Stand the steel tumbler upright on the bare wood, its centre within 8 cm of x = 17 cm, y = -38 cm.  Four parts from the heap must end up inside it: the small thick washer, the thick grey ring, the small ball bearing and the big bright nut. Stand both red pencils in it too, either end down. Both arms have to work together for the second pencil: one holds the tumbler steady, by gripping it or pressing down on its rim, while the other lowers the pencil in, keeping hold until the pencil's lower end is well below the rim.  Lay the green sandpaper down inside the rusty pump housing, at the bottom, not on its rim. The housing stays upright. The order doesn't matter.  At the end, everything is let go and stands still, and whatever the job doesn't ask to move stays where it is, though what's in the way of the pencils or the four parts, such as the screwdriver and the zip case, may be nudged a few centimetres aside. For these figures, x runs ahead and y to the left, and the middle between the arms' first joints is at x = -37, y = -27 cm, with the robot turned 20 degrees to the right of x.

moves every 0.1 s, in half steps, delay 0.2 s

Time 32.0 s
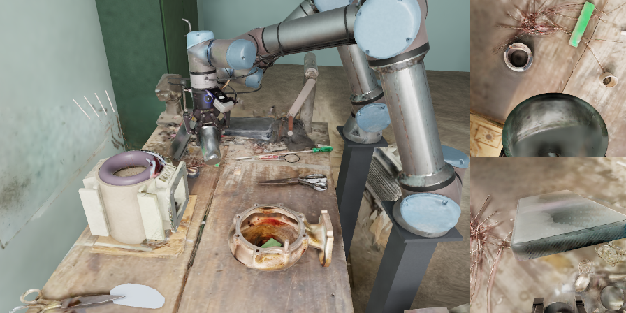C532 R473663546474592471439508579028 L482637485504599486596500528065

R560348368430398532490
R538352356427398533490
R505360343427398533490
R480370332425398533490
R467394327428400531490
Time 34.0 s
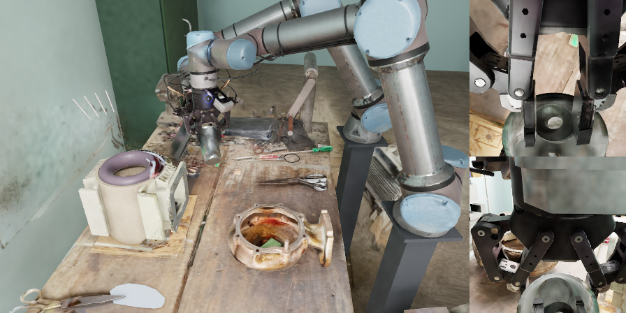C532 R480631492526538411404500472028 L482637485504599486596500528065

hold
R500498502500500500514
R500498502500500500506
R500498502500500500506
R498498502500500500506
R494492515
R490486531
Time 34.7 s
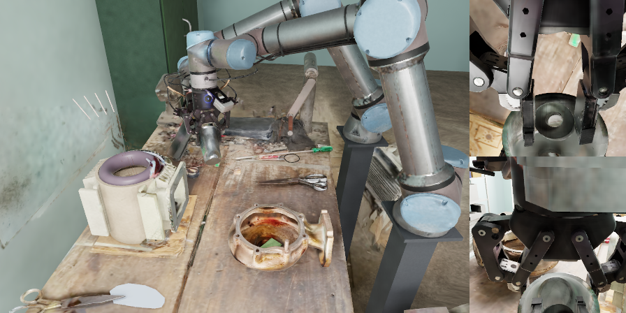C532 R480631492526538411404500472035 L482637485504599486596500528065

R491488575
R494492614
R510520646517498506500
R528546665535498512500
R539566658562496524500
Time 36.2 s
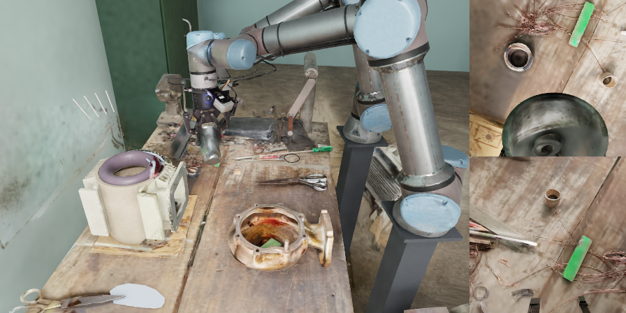C532 R490654539502600491407498462034 L482637485504599486596500528065

R520564551611494546500
R516564534584496534500
R511560522559496525500
R509544509536498517500
R506530503519498508500
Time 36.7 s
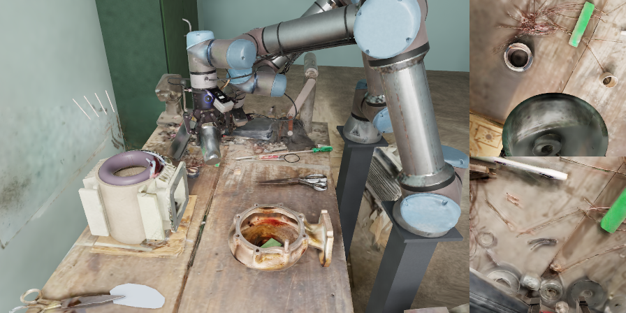C532 R493664547480587544409500459034 L482637485504599486596500528065

R504518500509500505500
R502510498
R502506498
R502504498
hold
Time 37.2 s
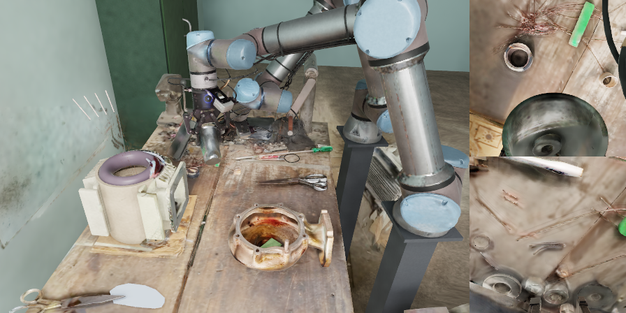C532 R493668548477583551409500458034 L482637485504599486596500528065

hold
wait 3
R495504507
R492508515
R489514523
R486520531
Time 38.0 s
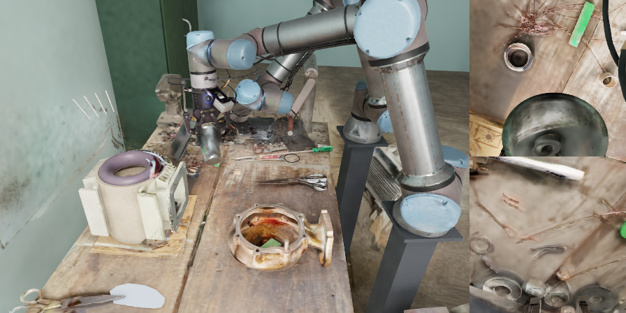C532 R494668548476583551409500458034 L482637485504599486596500528065

R486524533
R486526535
R486528531
R489528527
R491524521
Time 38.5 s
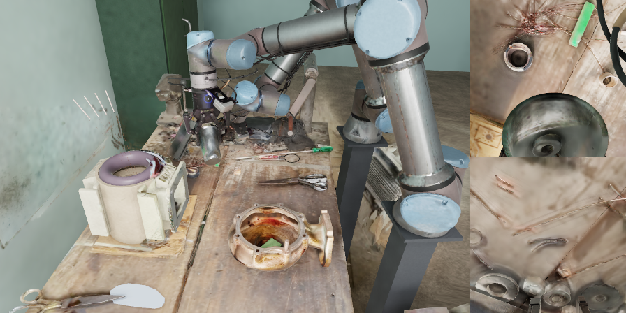C532 R492671552476583551409500458034 L482637485504599486596500528065

R494522517
R495514511
R497510508
R497506506
R498502504
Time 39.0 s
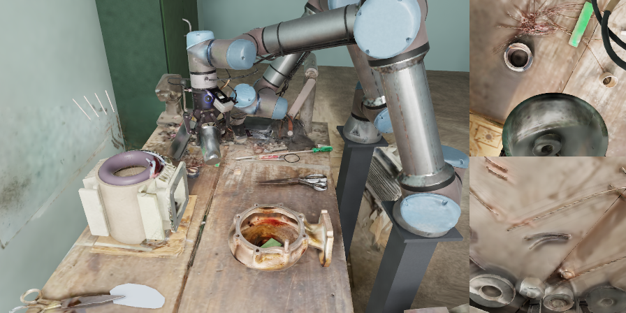C532 R490675554476583551409500458034 L482637485504599486596500528065

hold
hold
hold
R500500502500500500466
R500500500500500500466
R500500500500500500466
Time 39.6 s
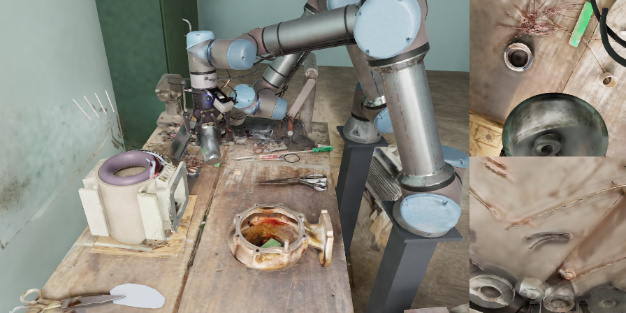C532 R490675555477583551409500458034 L482637485504599486596500528065

hold
R505488491500500500473
R508478481500500500473
R517458464496500498473
R522440448492500497490
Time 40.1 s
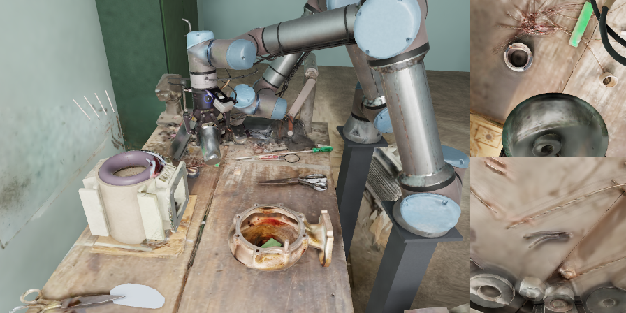C532 R490675555477583551409500458027 L482637485504599486596500528065

R520426438467502488490
R514416431444504479490
R505406426421504470490
R497398427404506464490
R491390424394506461490
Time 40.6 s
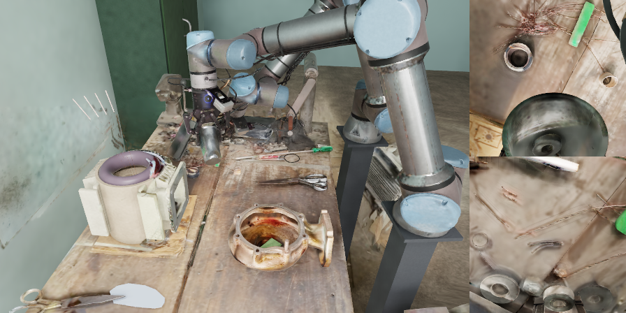C532 R493666546483591538409500459027 L482637485504599486596500528065

R485386422390508460490
R479382421386508458490
R473380420386510458490
R468382417386510458490
R464388417386510458490
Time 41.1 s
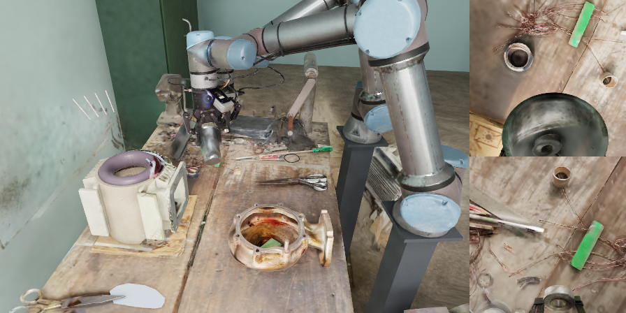C532 R491650535504599483407498463027 L482637485504599486596500528065

R458394412384510458490
R455398410384510458490
R446406397390510460490
R440414384396510461490
R442440366425508473490
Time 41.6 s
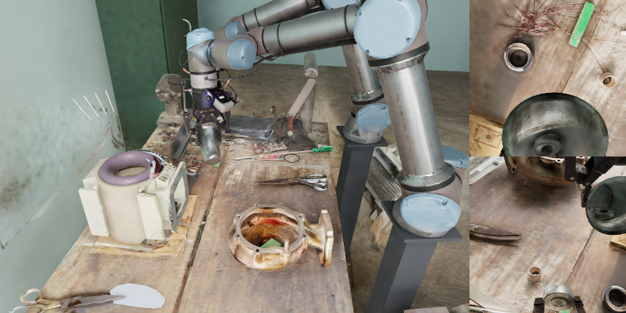C532 R486635521523568431406499467027 L482637485504599486596500528065

R448464351450506482490
R469492359473504489490
R489512372487502494490
R504520398494502497490
R512522421
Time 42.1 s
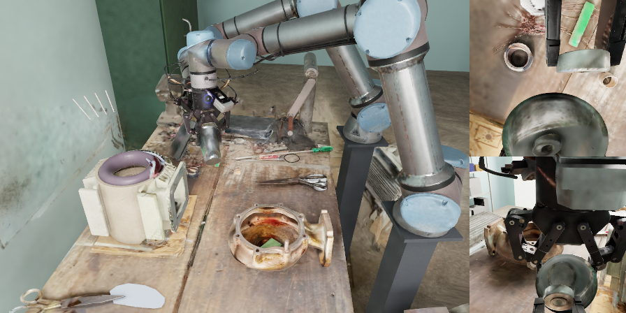C532 R478628501527540412404500471027 L482637485504599486596500528064

R512518447
R510512467
R506504481
R503500488
R503498492
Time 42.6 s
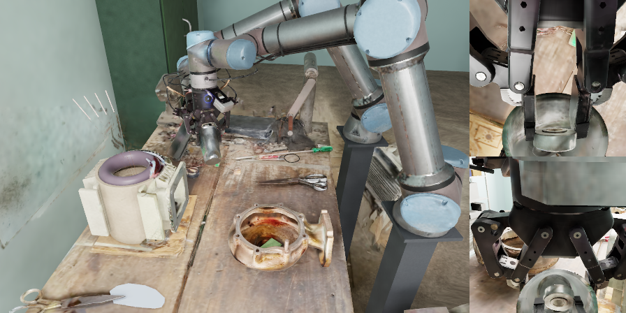C532 R479631492526539412404500471027 L482637485504599486596500528064

R502498496
R502498496
hold
hold
hold
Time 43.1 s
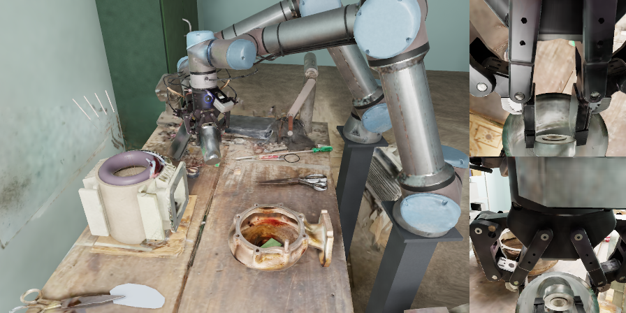C532 R480631491526539412404500471027 L482637485504599486596500528064

hold
hold
R500500502500500500514
hold
hold
hold
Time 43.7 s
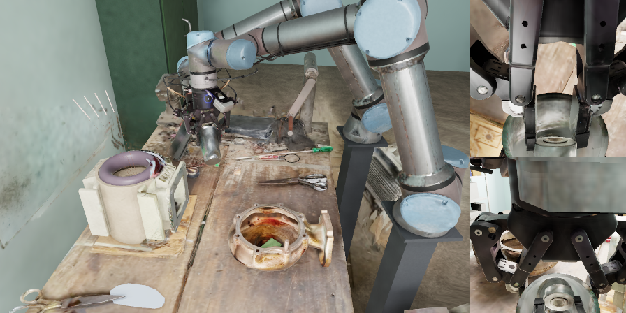C532 R480631491526539412404500471027 L482637485504599486596500528064

R496494516
R490486531500500500491
R487484571520508498491
R489486605538514499491
R503508637567526498490
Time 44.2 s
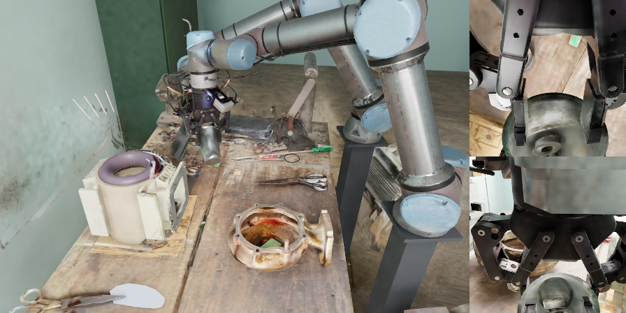C532 R479630493526539412404500471040 L482637485504599486596500528064

R521530658589534499500
R540556670603540498500
R551574675613544498500
R561592677617546498500
R565602675619548498500
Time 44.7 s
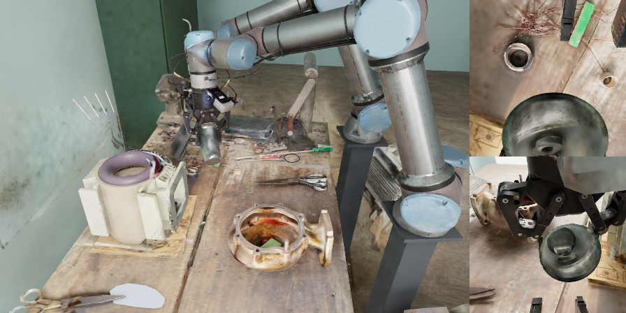C532 R482634515516571432401510487031 L482637485504599486596500528064

R570612670619548500500
R571620662619548500500
R565628645615544502500
R559634628609542501500
R543618594580532502500
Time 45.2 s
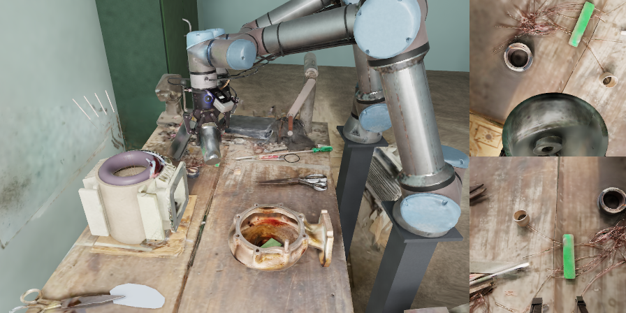C532 R493652540508598484402510518031 L482637485504599486596500528064

R530604564554522501500
R518572536530512502500
R510546519516506500500
R505526509508502501500
R504514502
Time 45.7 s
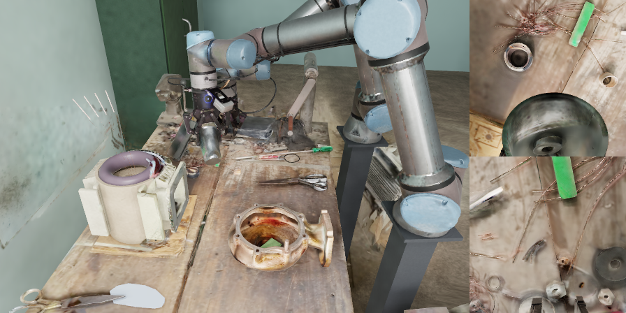C532 R498667552507598517405501532031 L482637485504599486596500528064

R502508500
R502506498
R502504498
hold
hold
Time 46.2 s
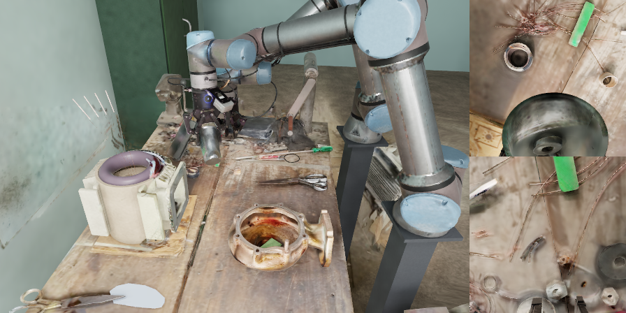C532 R498668552506598519405500533031 L482637485504599486596500528064

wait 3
R500510502
R500522504
R499532506
R499540508
R501536508
R501530506
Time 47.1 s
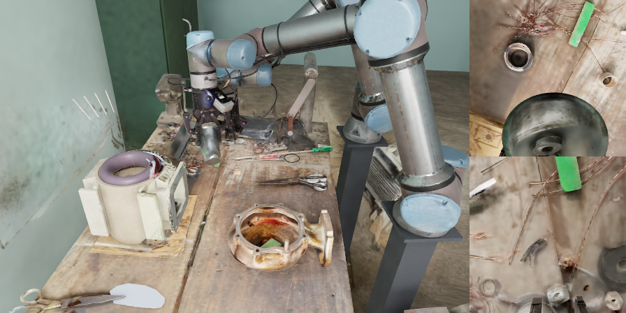C532 R498671552507598519405500533031 L482637485504599486596500528064

R501520506
R500512504
R500506502
hold
hold
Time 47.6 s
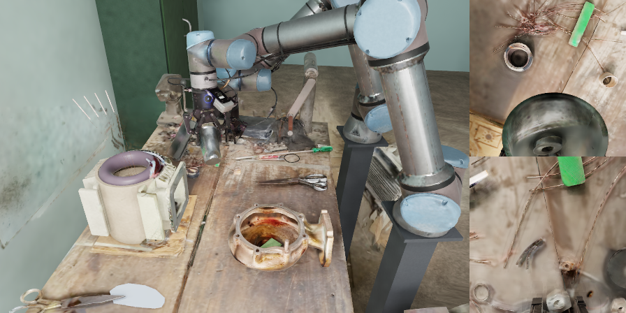C532 R499675553507598519405500533031 L482637485504599486596500528064

hold
R500500502498500500470
R500500502498500500470
R500500502498500500470
hold
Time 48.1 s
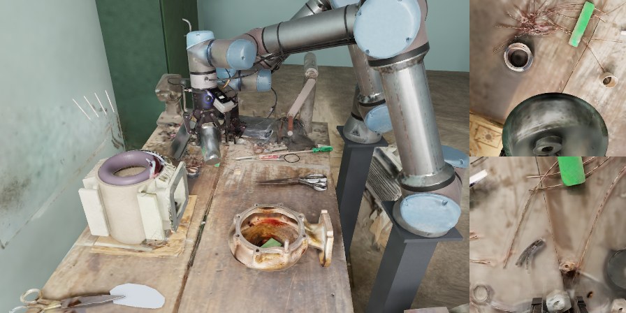C532 R499675553507598519405500533031 L482637485504599486596500528064

R498484498500500500483
R499468494500500500483
R489432476482494500483
R479398459464486502490
R463370427437476502490
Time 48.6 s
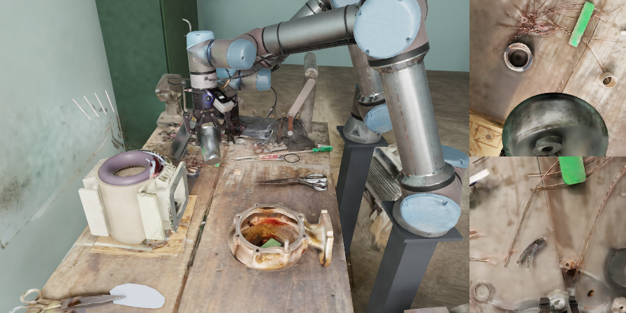C532 R499673553507598518405501533018 L482637485504599486596500528064

R447352403415468502490
R434346377401464504490
R426344362391460505490
R424348350386458506490
R422352343384458506490
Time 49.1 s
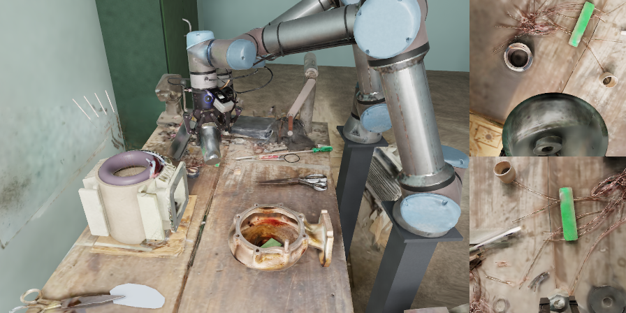C532 R492654539508598480402511516018 L482637485504599486596500528064

R425366338383458504490
R428374334383458504490
R440398333387462504490
R452420335391464503490
R474456354415472504490
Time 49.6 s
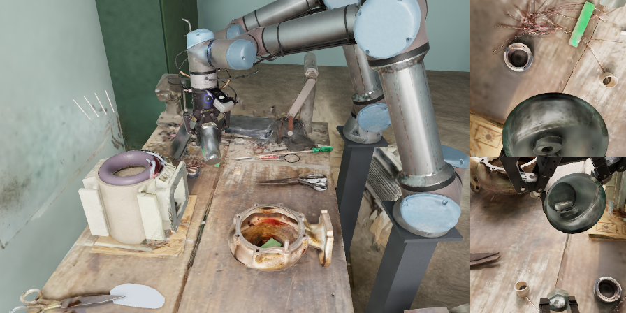C532 R482634515518569429402510485017 L482637485504599486596500528064

R491486372441482503490
R502506400466490502490
R510516419482494500490
R511514445492498501490
R508510465
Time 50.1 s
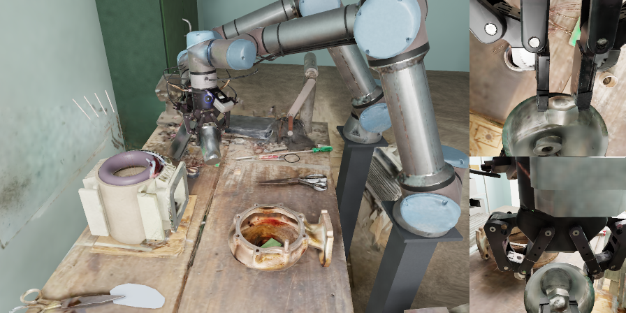C532 R479630496526540412404501472017 L482637485504599486596500528064

R506506481
R503504488
R503500494
R502500496
R502498496
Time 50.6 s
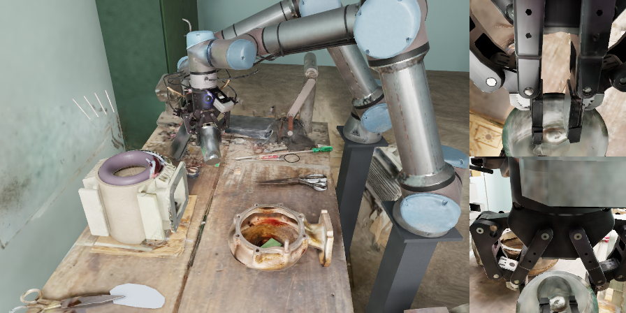C532 R480631492526539412404500472017 L482637485504599486596500528064

hold
hold
hold
hold
hold
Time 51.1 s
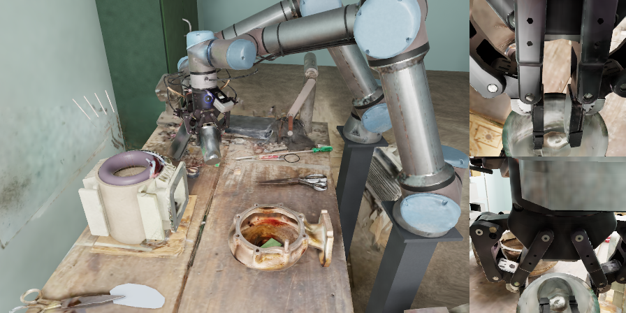C532 R480631491526539412404500472017 L482637485504599486596500528064

hold
R500500502500500500514
R500500502500500500508 L500500502
R500500502500500500508
R498500502500500500508
R494494515
R490488529
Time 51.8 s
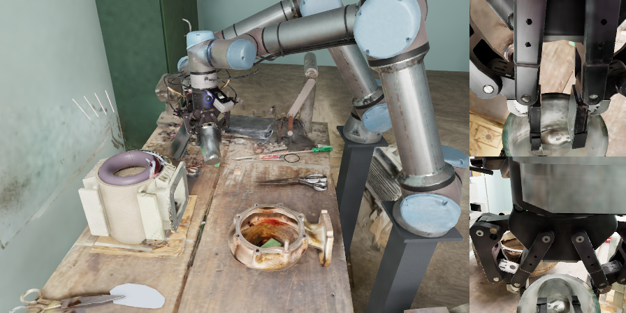C532 R480631491526539412404500472026 L482637485504599486596500528064

R495488560502482504500
R504488585505464509500
R538514599510436515500 L500498500506500501490
R570536605516416520500 L500496500514502502490
R604566601519400525500 L500496502535508506490
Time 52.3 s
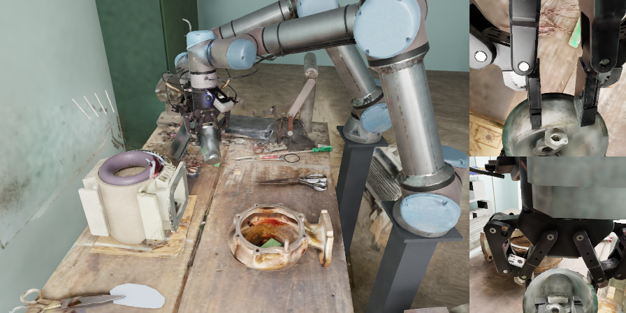C532 R480629499533541415407498463025 L482637485504599486596500528064

R629586596519392526500 L500496500557514509490
R647604586521386529500 L500494504579518514490
R657616582521386529500 L500494504595522516490
R662626572521386529500 L499492506606524519490
R665628566521386529500 L501490506612526520490
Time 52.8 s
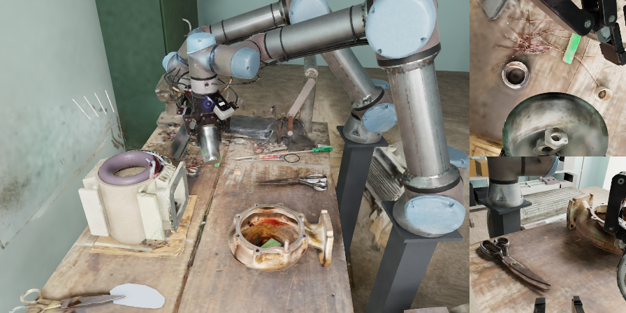C532 R498641513564555447440493420025 L482637486501599513597496523064

R658628556519394526500 L502488504610526522490
R649626546517402524500 L502486502606524521490
R621604531512430518500 L502492500585520516490
R594584520509454511500 L502494498567516514490
R563556512505474507500 L502498496543510509490
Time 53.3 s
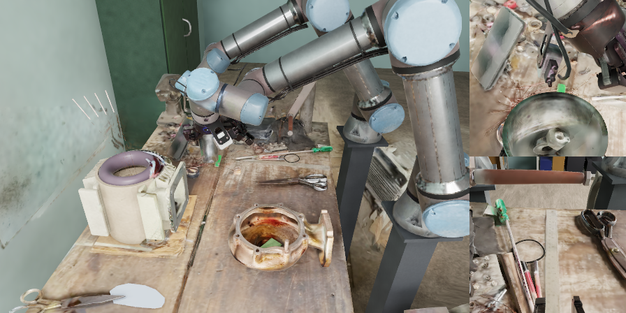C532 R522660522572568492492497400025 L481636488497577564600497508064

R538534505503488504500 L502500496526506505490
R522518503502494502500 L502500496514502504490
R510510499 L502502496506502501490
R506504499 L502502496
R504502498 L502502496
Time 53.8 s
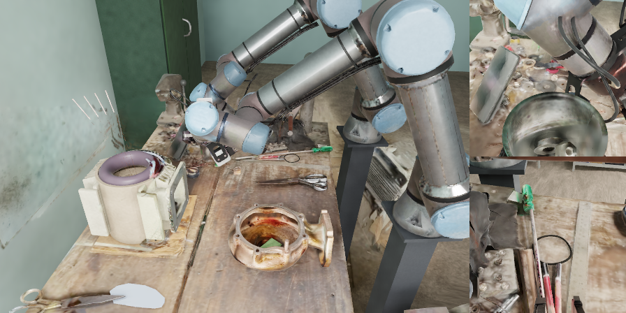C532 R529667523571571502503500400025 L482636488498564577600500503064

hold
hold
hold
hold
hold
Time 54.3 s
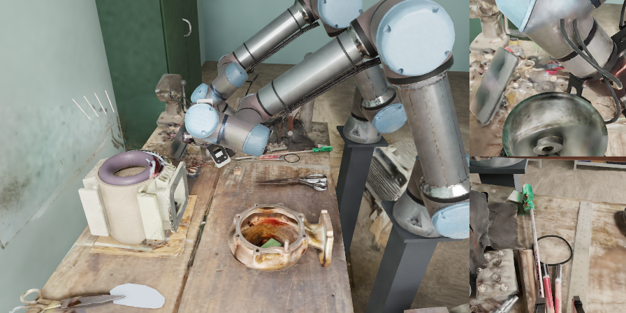C532 R530667523571571502503500400025 L482636487498563577600500503064

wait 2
R514504500500500500486
R532508500500498500486
R559514499500498500486
R581520498
R593524497500496500500
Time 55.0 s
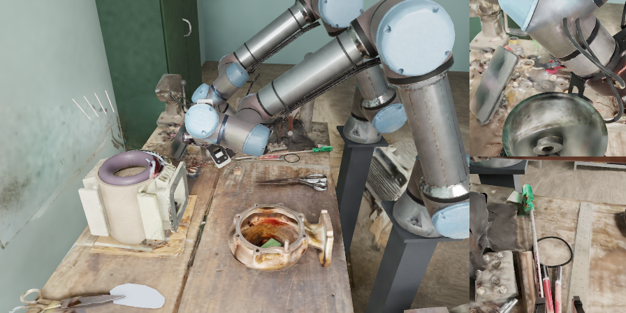C532 R532668523571571502504500400014 L482636487498564577600500503064

R599526496
R581526498
R561526499
R532524500
R510524499
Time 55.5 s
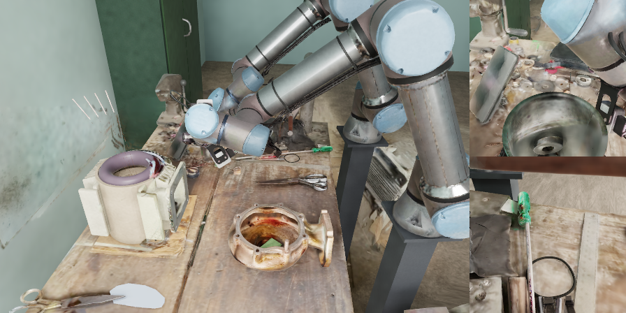C532 R545671523571571503505500400011 L482636487498564577600500503064

R488518499
R474514497
R462510495
R456506497
R454504496
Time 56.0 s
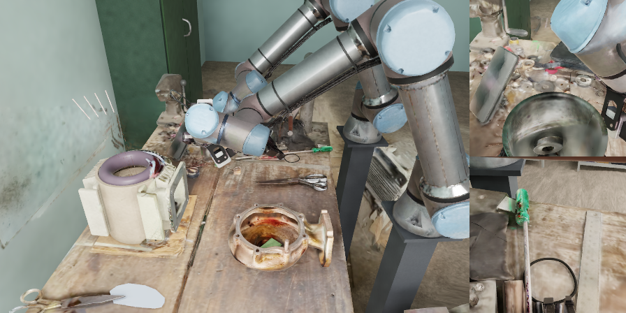C532 R544674523570571503505500400011 L482636487498564577600500503064

R456504497
R466504496
R478504497
R488504499
R494502499
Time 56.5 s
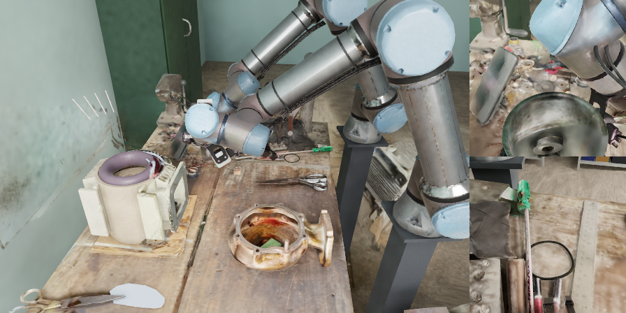C532 R538674522570571503505500400011 L482636487498563577600500503064

hold
hold
hold
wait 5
R500500500500498500488
R500500500500498500488
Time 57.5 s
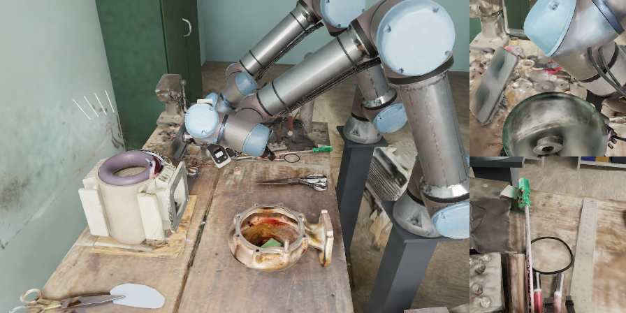C532 R537674522571571504505500400011 L482636487498563577600500503064

R500500500500498500488
hold
R498486500500500500495
R496470500500500500495
R486434496493492507495
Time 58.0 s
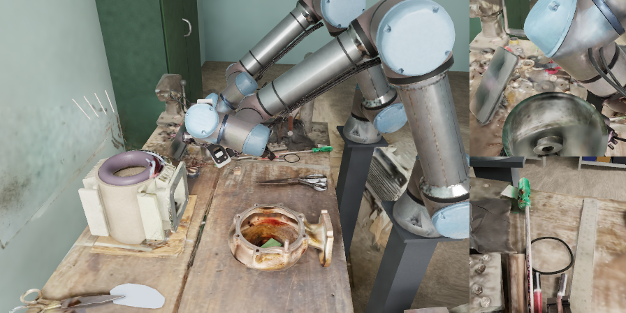C532 R538674522571571504506500400005 L482636487498563577600500503064

R477400493488486515495
R458364481477472525495
R441340469470462535495
R423328452463452542495
R409322440458446547495
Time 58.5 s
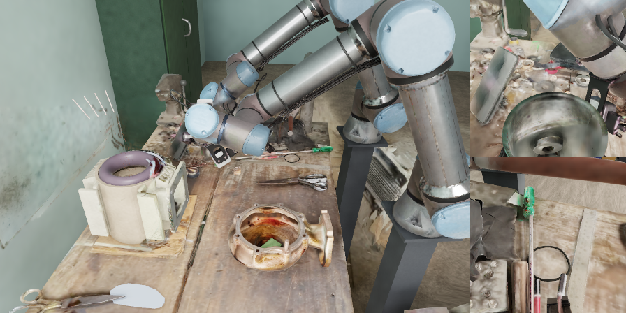C532 R534661520566575505514494401005 L482636487498563577600500503064

R396324429454442551495
R387328422449440554495
R379334415447436558495
R372340408444434560495
R367348401444430564495
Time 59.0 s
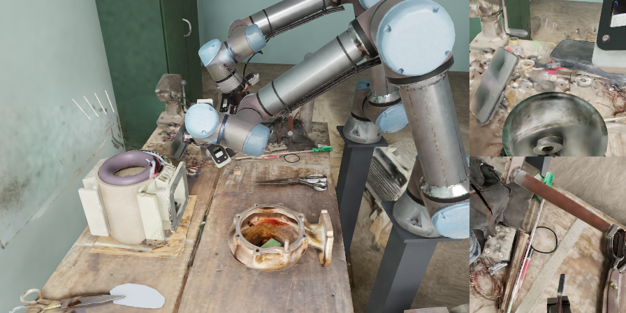C532 R519636511543590501545479413005 L482636487498563577600500503064

R364354397442426565495
R362368394441424567495
R362380394439424569495
R369408399439422569495
R377432404437422569495
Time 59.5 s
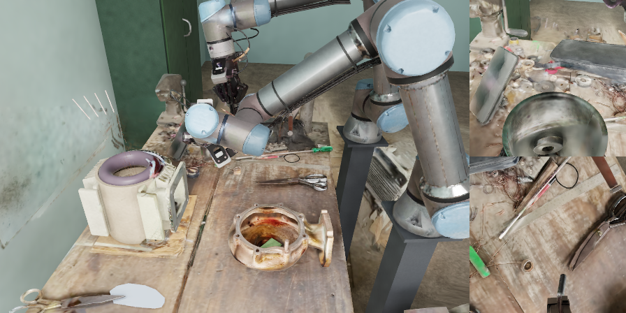C532 R498615496515597482580478444005 L482636487498563577600500503064

R404484428446434560495
R428528447455444551495
R457572469470462535495
R476596483481478522495
R489606491490488513495
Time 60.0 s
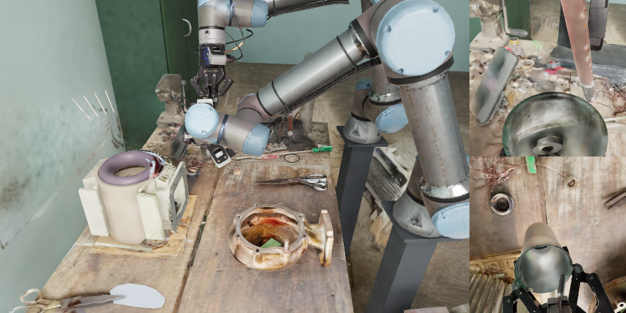C532 R483611484496590457598495481005 L482636487498563577600500503064

R494606497495494505495
R498592500
R500578500
R500554500
R500536500
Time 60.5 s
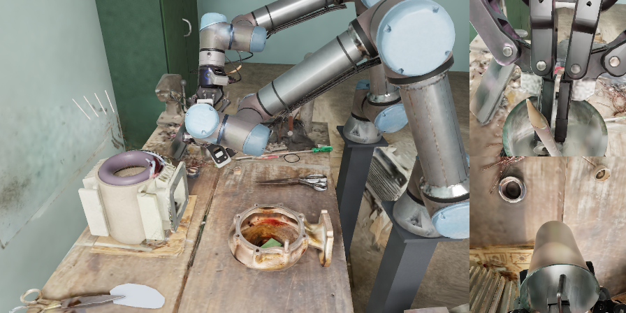C532 R482626482494588453599500486005 L482636487498563577600500503064

R500520502
R500510502
R500506502
R500502502
hold
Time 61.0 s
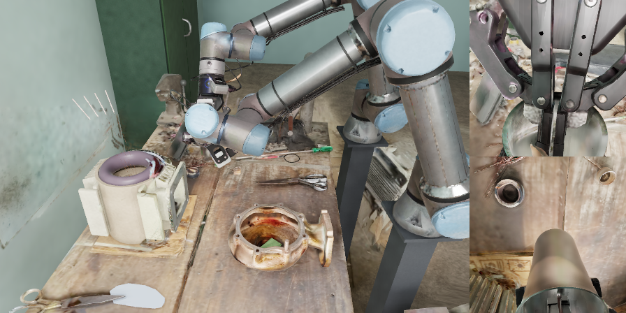C532 R482630482494588453599500486005 L482636487498563577600500503064

hold
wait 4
R500500500500500500514
R502500500500500500510
R500500500500500500510
R500500498500500500510
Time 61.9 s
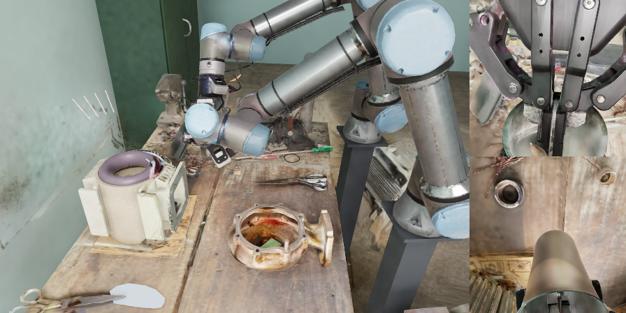C532 R482630483494588453599500486005 L482636487498563577600500503064

R501484506
R502468516
R505432541504506497500
R506400563507510493500
R502404613523526479500
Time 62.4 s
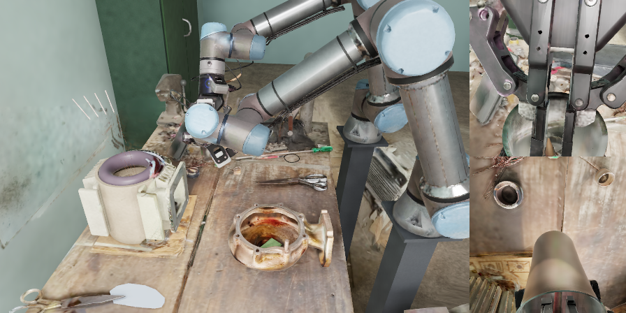C532 R482629484494588453599499486014 L482636487498563577600500503064

R497416655537540464500
R497462687550556452500
R501502706561566443500
R520552696566572438500
R538588682571576432500
